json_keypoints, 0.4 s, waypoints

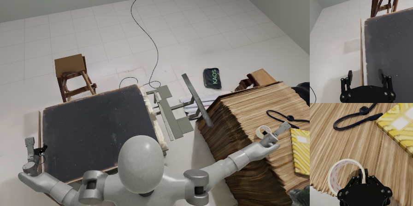R 359 -840 122, 43 -56 -71, -79 -61 1, 8. L 288 733 86, 72 38 -58, 32 -93 -20, 70. Camera -98 -23 1304, 52 -2 -86, -1 -100 2
{"right": {"points": [308.0, -772.8, 206.8, 370.1, -832.0, 121.7, 348.0, -848.9, 121.9]}, "left": {"points": [201.0, 688.2, 155.3, 302.5, 692.0, 77.3, 273.5, 774.9, 94.9]}}

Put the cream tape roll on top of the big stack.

{"right": {"points": [308.0, -772.8, 194.8, 367.0, -834.4, 109.7, 351.1, -846.5, 109.8]}, "left": {"points": [200.3, 688.0, 155.3, 301.8, 690.6, 77.0, 273.4, 774.6, 95.3]}}
